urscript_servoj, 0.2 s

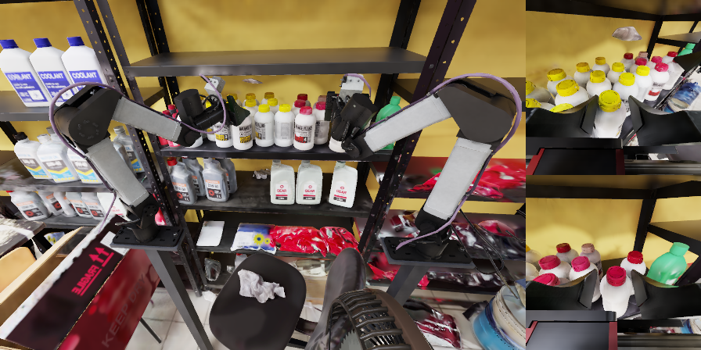R joints 50 91 45 72 62 -22, 365 -211 163, 95 -24 20, -25 -97 0, 69. L joints -30 81 40 50 9 -2, 372 154 153, 77 -62 16, -63 -78 2, 62. Camera -416 -8 443, 80 9 -59, 9 -100 -3
servoj([0.8650, 1.5886, 0.7767, 1.2488, 1.0756, -0.3880]) # right
rq_move(54) # right
servoj([-0.5271, 1.4108, 0.6904, 0.8802, 0.1491, -0.0389]) # left
rq_move(74) # left

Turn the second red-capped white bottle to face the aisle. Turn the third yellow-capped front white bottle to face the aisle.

servoj([0.7823, 1.4635, 0.6897, 1.0578, 0.8038, -0.2075]) # right
rq_move(50) # right
servoj([-0.6637, 1.4288, 0.6994, 0.9333, -0.2747, 0.0447]) # left
rq_move(50) # left
